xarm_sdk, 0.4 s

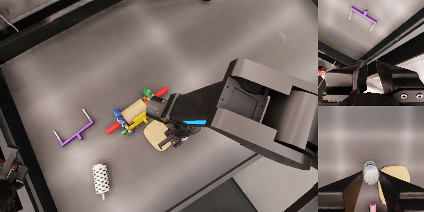R 278 -60 77, -26 1 -97, 0 100 1, 27. L 441 310 310, 46 6 -88, -49 85 -20, 23. Camera 298 22 767, 16 -11 -98, -58 -81 -1
right.set_servo_cartesian([278.2, -59.6, 77.4, 179.3, -15.1, 179.9])
right.set_gripper_position(276)
left.set_servo_cartesian([440.6, 309.8, 310.4, -167.5, 25.2, -144.9])
left.set_gripper_position(230)

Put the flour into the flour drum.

right.set_servo_cartesian([280.5, -62.7, 104.0, 177.9, -15.8, 179.7])
right.set_gripper_position(0)
left.set_servo_cartesian([432.1, 298.9, 247.2, -172.6, 23.6, -158.5])
left.set_gripper_position(445)
